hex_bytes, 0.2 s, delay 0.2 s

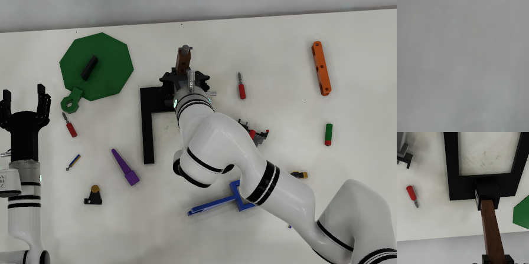R -32 862 380, -14 73 67, -99 -11 -10, 20. L -336 890 348, -11 1 99, 98 -14 11, 62. Camera 1038, 0 96 29, 100 0 0

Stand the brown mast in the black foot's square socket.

7F283F8228458277C9FFF800800800800800800000
